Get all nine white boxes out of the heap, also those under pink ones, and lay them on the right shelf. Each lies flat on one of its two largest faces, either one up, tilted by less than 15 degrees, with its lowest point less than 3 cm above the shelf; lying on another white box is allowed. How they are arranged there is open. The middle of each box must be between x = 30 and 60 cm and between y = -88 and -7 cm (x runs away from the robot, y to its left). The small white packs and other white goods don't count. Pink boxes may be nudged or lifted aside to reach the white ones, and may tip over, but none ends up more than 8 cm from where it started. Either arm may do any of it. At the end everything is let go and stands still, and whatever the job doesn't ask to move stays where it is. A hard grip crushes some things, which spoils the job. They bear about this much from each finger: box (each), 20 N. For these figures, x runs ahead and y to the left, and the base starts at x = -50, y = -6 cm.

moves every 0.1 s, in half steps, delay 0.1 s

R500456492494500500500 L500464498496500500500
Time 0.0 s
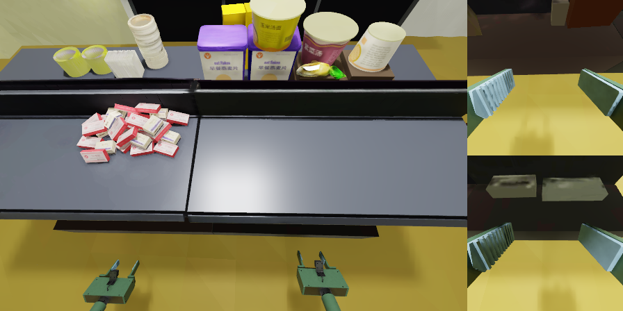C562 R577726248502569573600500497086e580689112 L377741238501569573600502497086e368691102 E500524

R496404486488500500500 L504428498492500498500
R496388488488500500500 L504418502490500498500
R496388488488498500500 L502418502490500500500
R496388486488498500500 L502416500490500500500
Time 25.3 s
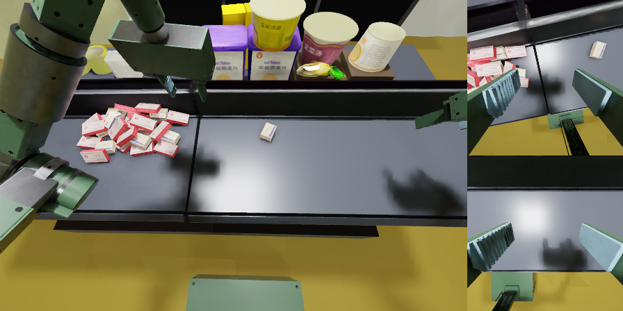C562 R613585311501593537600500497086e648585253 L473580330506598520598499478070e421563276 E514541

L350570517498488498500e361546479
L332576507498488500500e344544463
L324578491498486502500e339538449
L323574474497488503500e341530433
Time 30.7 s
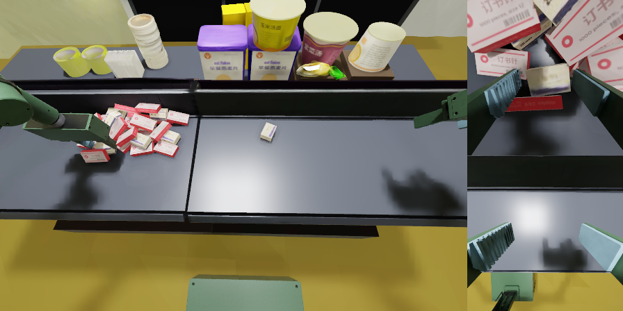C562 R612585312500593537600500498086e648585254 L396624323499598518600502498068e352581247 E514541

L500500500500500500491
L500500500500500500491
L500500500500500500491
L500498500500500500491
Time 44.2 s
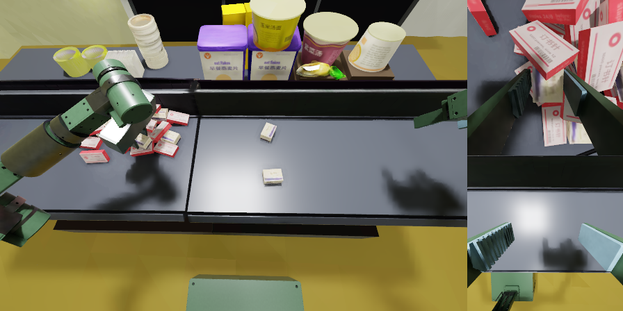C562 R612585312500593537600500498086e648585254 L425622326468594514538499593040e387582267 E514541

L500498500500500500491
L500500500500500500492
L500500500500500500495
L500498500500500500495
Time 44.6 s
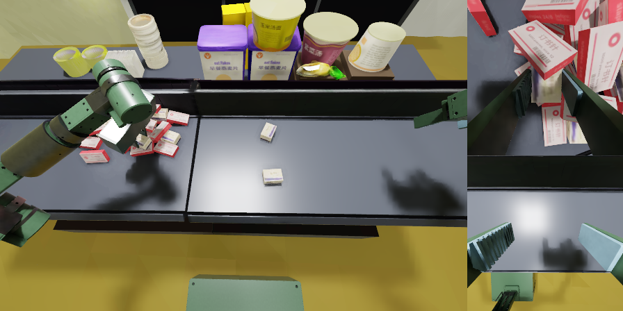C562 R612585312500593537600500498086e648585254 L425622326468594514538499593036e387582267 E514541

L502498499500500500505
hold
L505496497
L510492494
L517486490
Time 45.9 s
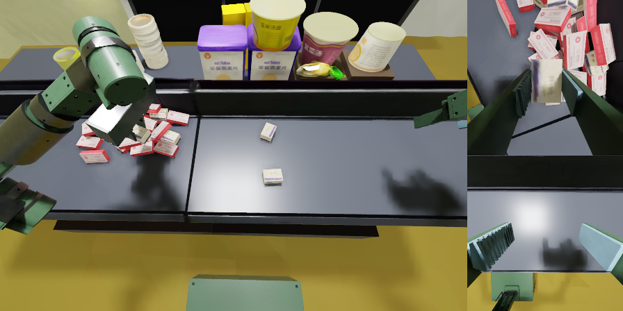C562 R612585312500593537600500498086e648585254 L432605321468594515537498593036e394575271 E514541

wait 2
L514502503e512500503
L545512510499500498500e539504507
L588522518499498496500e578506510
L625530521499498494500e611506509
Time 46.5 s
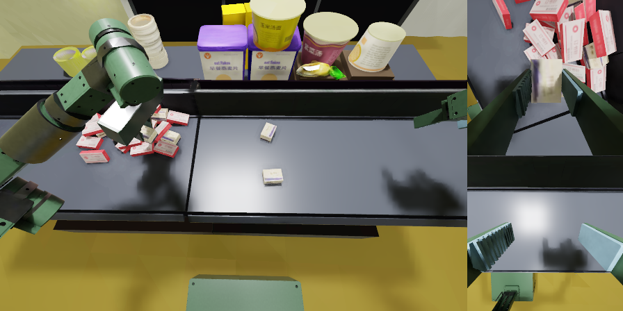C562 R612585312500593537600500498086e647585254 L439607323469594513537499593036e401576272 E514541

L651532515497498495500e635504503
L670532503e653498495
L673532489e656492483
L668528476e650486471
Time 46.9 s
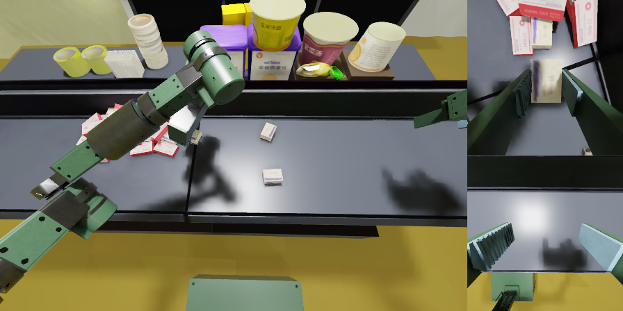C562 R612585312500593537600500498086e647585254 L471615325471595511536499593036e429576272 E514541

L649520467500502502500e636482464
L626514464500504502500e616480461
L596508465500504502500e586482467
L557502476e550486479
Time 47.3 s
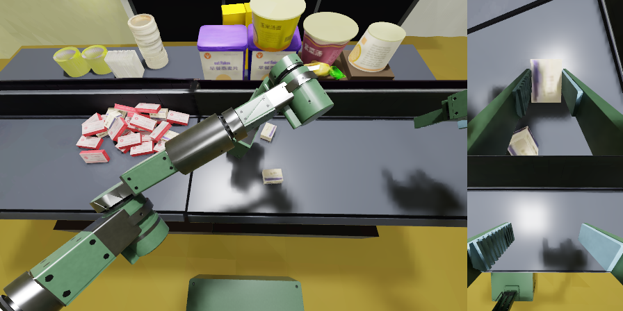C562 R612585312500593537600500498086e648585254 L501619319470595512538500593036e456573265 E514541

L521500490e518496492
hold
hold
hold
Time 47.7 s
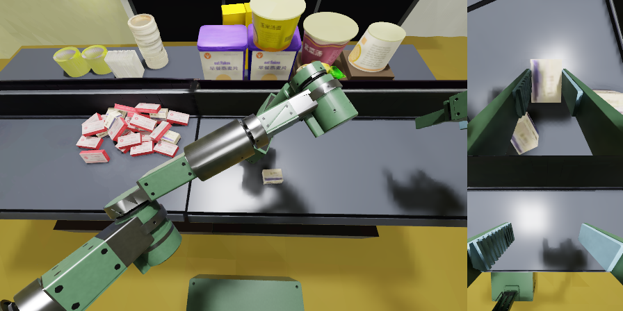C562 R613585311501593537600500497086e648585253 L507619317470595512539500592036e462572263 E514541

hold
L500504502
L500508502
L500508500
L500508500
L502508500
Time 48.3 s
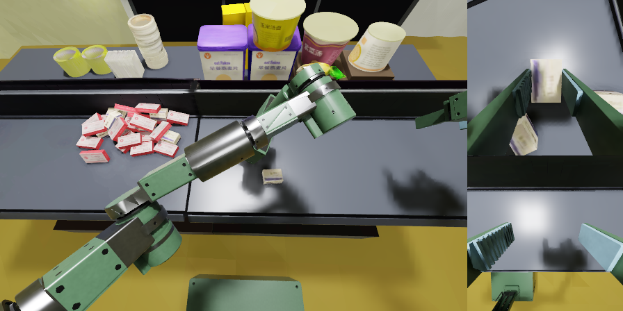C562 R613585311501593537600500497086e648585253 L507621317470595512538500592036e462572263 E514541

L502508500502500500500
L500508500
L498510502
L500510502
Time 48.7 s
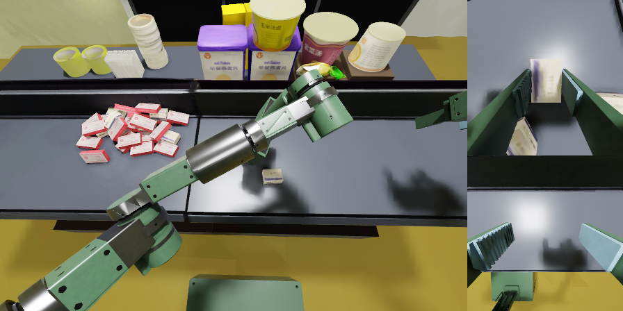C562 R613585311501593537600500497086e648585253 L507623317470595513538500592036e462573263 E514541

L500508500
L500508500
L500506500
hold
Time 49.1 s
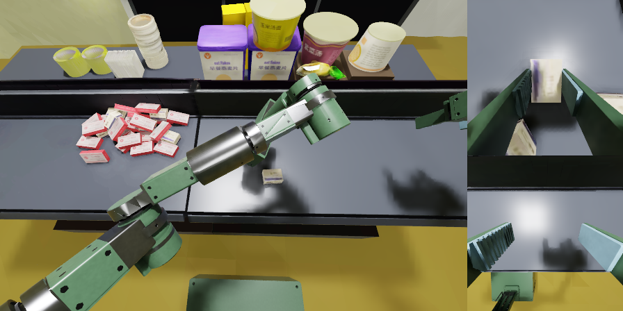C562 R613585311501593537600500497086e648585253 L507624317470595513539499592036e461574262 E514541

hold
hold
hold
L500498500500500500524
L500498500500500500524
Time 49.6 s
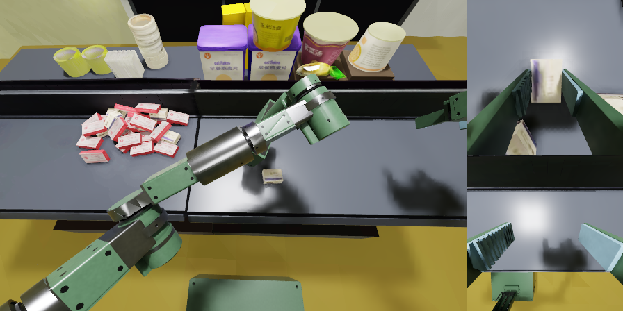C562 R613585311501593537600500497086e648585253 L507625317470595513538499592042e461574262 E514541

L500500500500500500510
hold
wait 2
L507474497
L516450493
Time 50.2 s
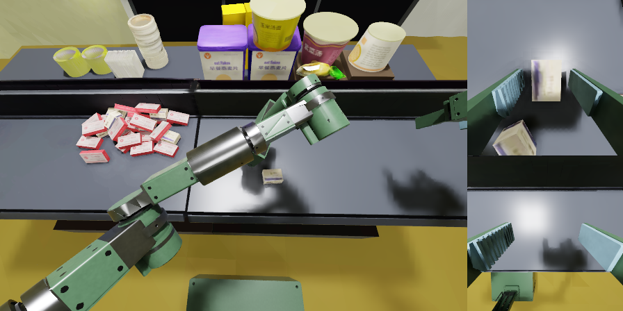C562 R613585311501593537600500497086e648585253 L506624317470594513538500592059e462573262 E514541

L511426496
L504410499
L502444502
L500486502
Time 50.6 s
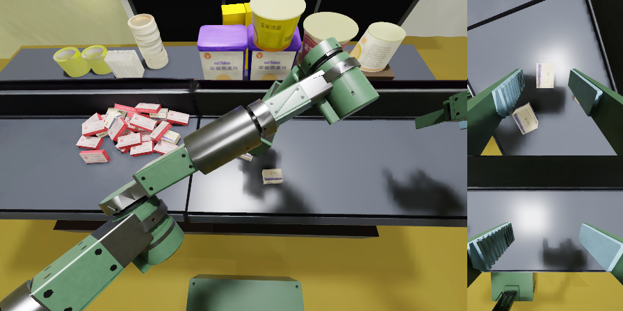C562 R613585311501593537600500497086e648585253 L508609317470594513538499593059e464566263 E514541

L500502498
hold
hold
L484504507496502499500e488502506
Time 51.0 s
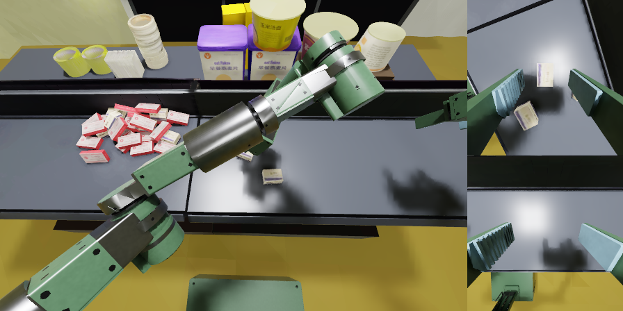C562 R613585311501593537600500497086e648585253 L508609317470594513538499593059e463565264 E514541

L444514522488504497500e456510523
L394524541479506493500e413518538
L353526553474506486500e379522544
L326520553473506482500e355522543
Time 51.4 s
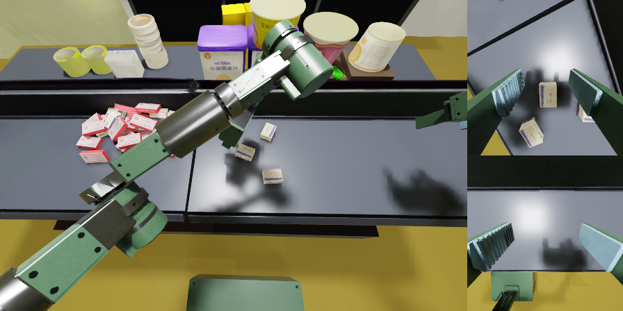C562 R613585311501593537600500497086e648585253 L493612323474597504543508590059e451567269 E514541

L317510547478508481500e349516531
L332498536484508480500e360512519
L363492524489506483500e387506509
L415494513494502490500e430502502
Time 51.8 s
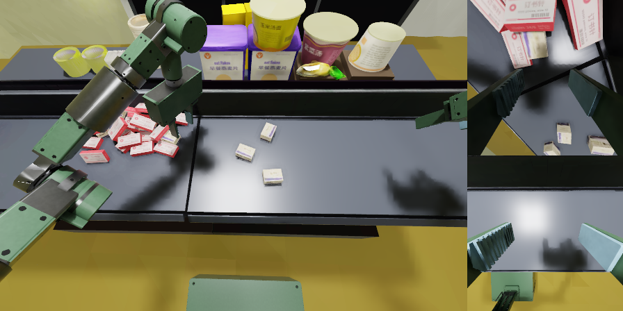C562 R613585311501593537600500497086e648585253 L460614331487599490550515586059e424571275 E514541

L468498505e471500500
L496500499
hold
hold
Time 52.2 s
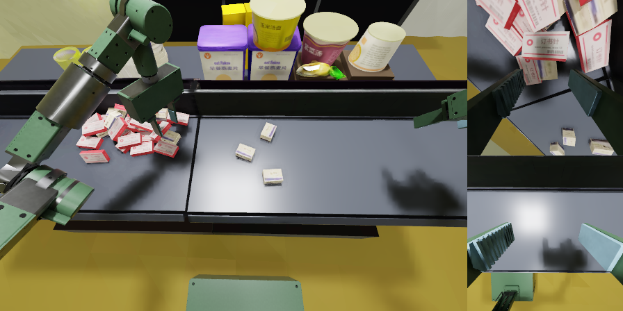C562 R612585312500593537600500498086e647585254 L448613332492599487551515585059e415571274 E514541

hold
L500508500
L502514500498502501500
L502514499495502503500
L502514499
L502512500498502501500
L500510500
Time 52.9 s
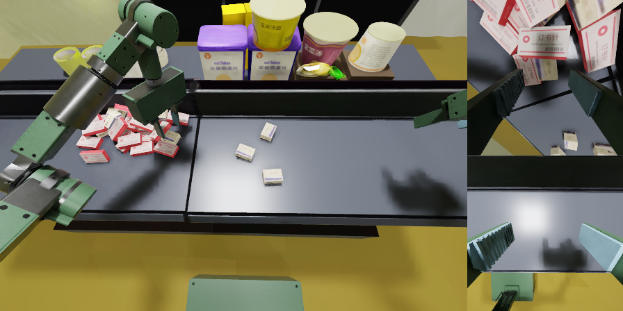C562 R612585312500593537600500498086e647585254 L449616331491598485552518584059e416571275 E514541

L500508500498500501500
L502510500497502503500
L502508500
L500504498
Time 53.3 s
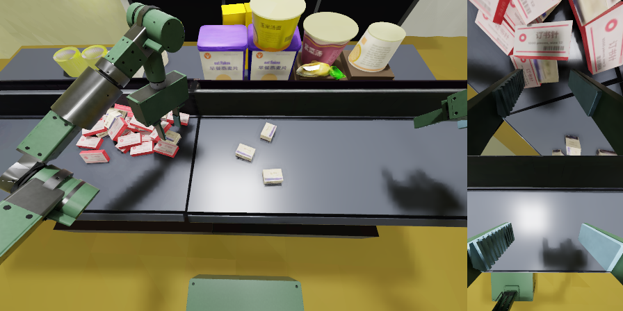C562 R612585312500593537600500498086e648585254 L449618331489598483552520583059e418570275 E514541

L498504500
L498508500
L499510498
L499510498
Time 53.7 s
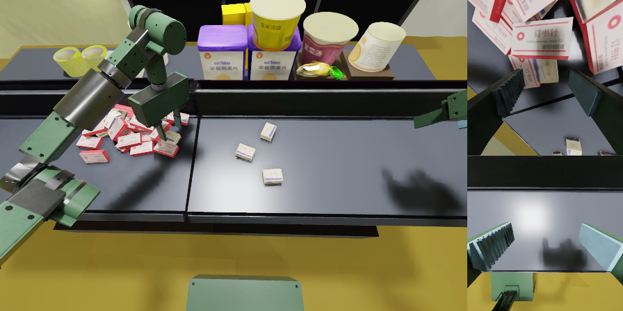C562 R612585312500593537600500498086e648585254 L450620331489598483553520583059e418571274 E514541

L498508500
L498508500
L499508498
L498506500
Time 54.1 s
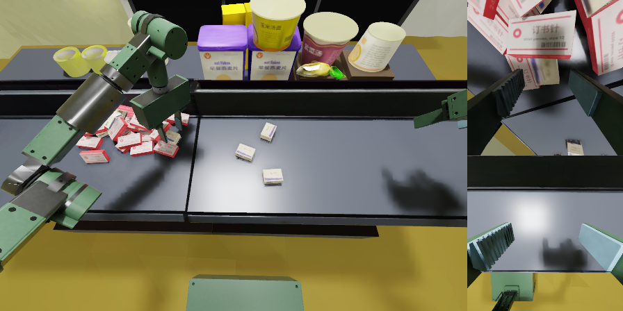C562 R612585312500593537600500498086e648585254 L450621331489598483553520582059e418572274 E514541

hold
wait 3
L498502500
L496506499498500500500
L496508499
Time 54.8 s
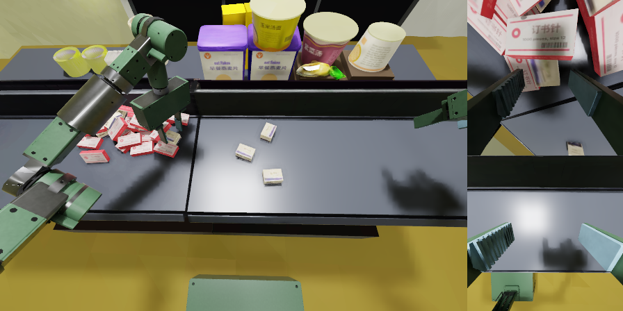C562 R612585312500593537600500498086e648585254 L450622331489598483553520582059e417573274 E514541

L496508499498498500500
L496506499
L498506500
L498508500
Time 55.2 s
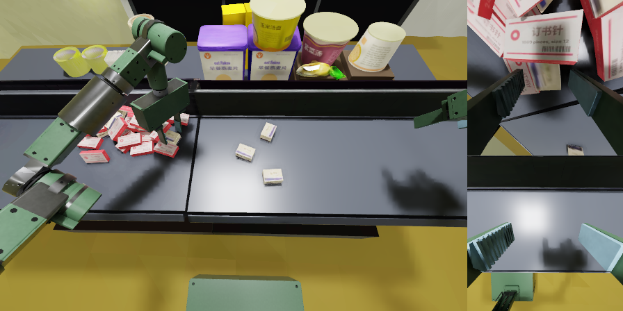C562 R612585312500593537600500498086e648585254 L449624331489598482552521583059e417573274 E514541

L499510498
L499508498
L498504500
hold
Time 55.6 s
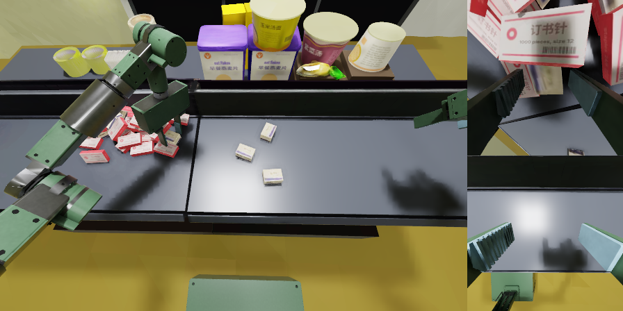C562 R612585312500593537600500498086e648585254 L448626330489598482552521583059e417575274 E514541

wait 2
L500500500500500500495
L500500500500500502495
L500500500500500500491
L500500500500500500491
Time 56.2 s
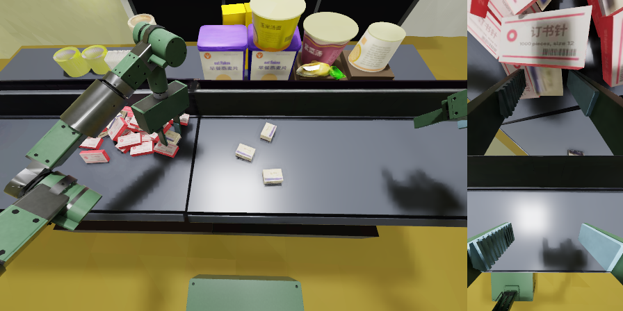C562 R612585312500593537600500498086e648585254 L448626330489598482552521583054e417575274 E514541

L500498500500500500491
L502500500500500500491
L500500500500500500491
L500500498500500500491
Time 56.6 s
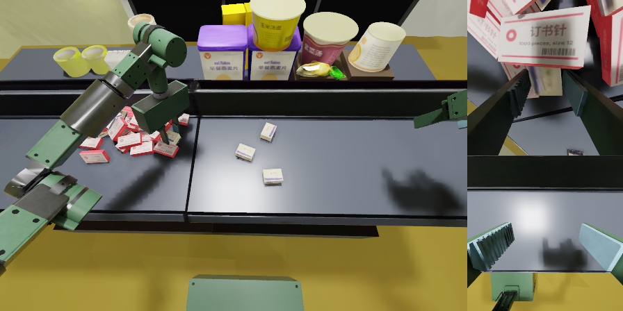C562 R612585312500593537600500498086e648585254 L448626330489598482552521583042e417575274 E514541

L500500500500500500495
L500500500500500500495
L500498498500500500495
L502498499500500500505
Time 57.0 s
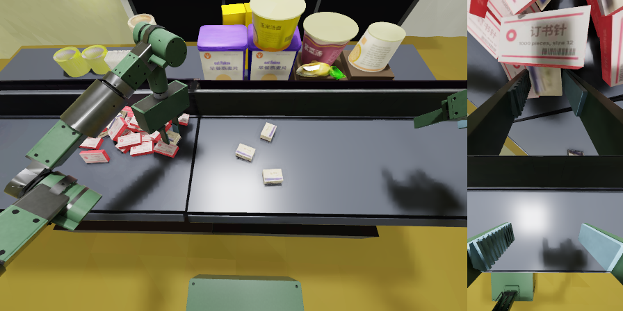C562 R612585312500593537600500498086e648585254 L448626330489598482552521583042e417575274 E514541

L507496497
L510492494
L517486490
L522482487
L531476483
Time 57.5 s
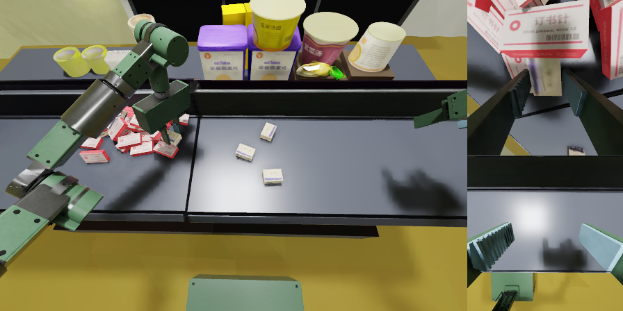C562 R612585312500593537600500498086e648585254 L450624329488598482552521583041e418574274 E514541

L538472478
L524446485
L505422495
L521436490512500494500
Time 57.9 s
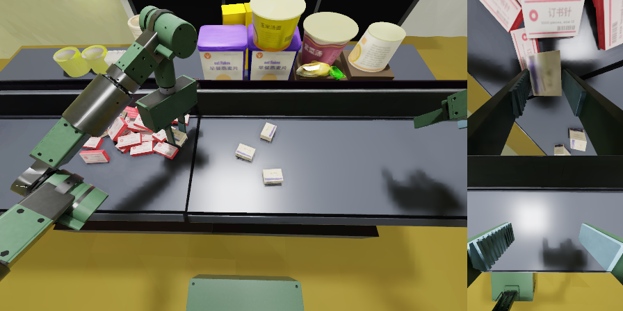C562 R612585312500593537600500498086e648585254 L456615325488598482552522583040e420573274 E514541

L539458482523500491500
L524484487514502495500e480514497
L503498497e485496501
hold
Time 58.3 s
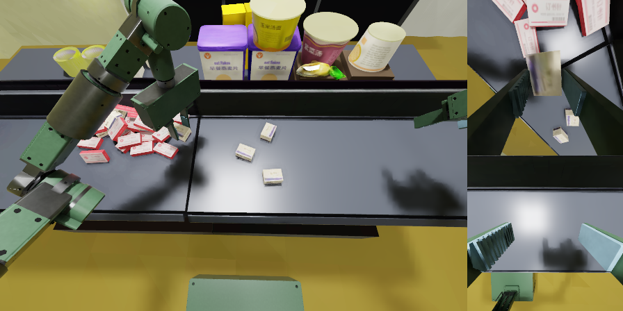C562 R612585312500593537600500498086e648585254 L462607323492599492554511584040e419573274 E514541

hold
hold
L530510486e519504498
L603536454497500503500e568516491
L674556413494500507500e620524479
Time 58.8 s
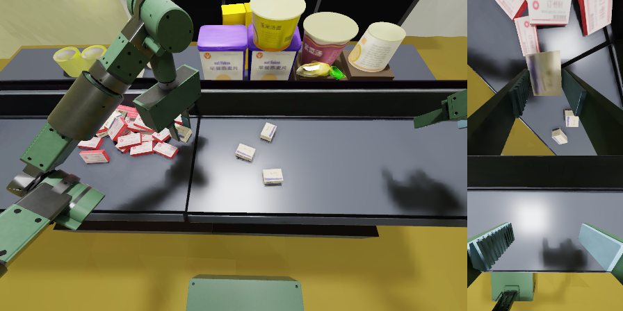C562 R612585312500593537600500498086e648585254 L466609321492599491552512585040e422574273 E514541

L704556383496502507500e642526465
L686542381501504504500e629520458
L620522417e583510470
L547508464e534502487
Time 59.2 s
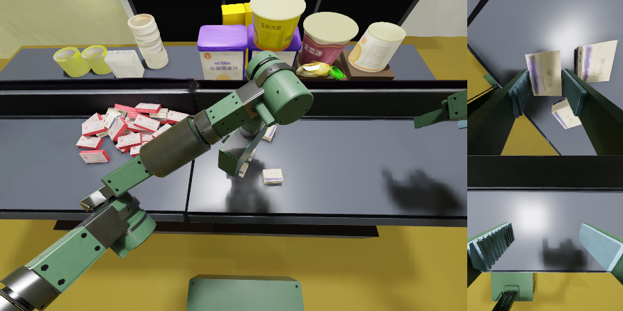C562 R613585311500593537600500498086e648585254 L505620299488599491553514584040e446578267 E514541

L508500494
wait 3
L500504500
L500508500
L500508500
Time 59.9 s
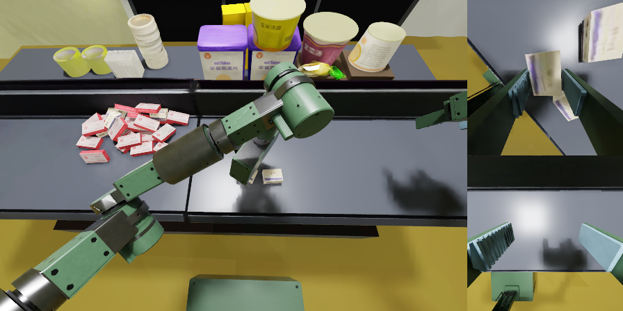C562 R613585311501593537600500497086e648585253 L509620296488599491553514583040e450579266 E514541

L500508500
L500508500e495492505
L500508500e492490506
L500508500
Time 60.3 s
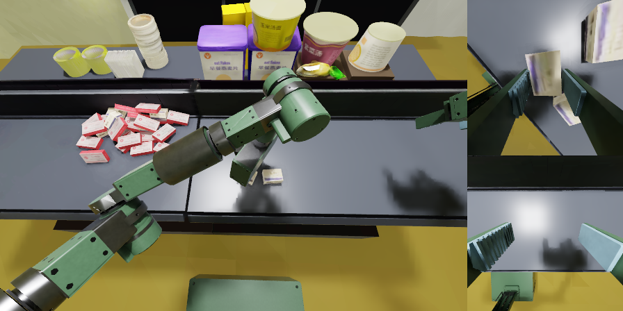C562 R613585311501593537600500497086e648585253 L509623296488599491553514583040e449579266 E514541

L500508500
L500510500
L500510500
L500508500500500502500
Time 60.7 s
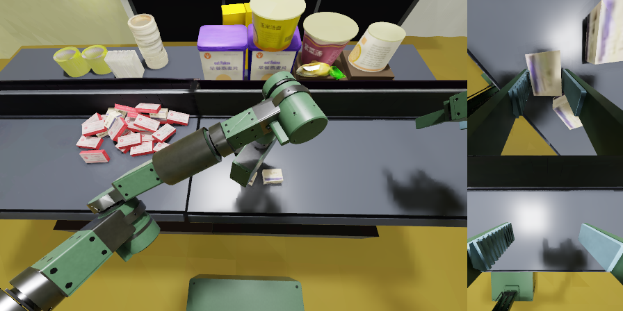C562 R613585311501593537600500497086e648585253 L509624296488599491553514583040e449580266 E514541

hold
hold
hold
hold
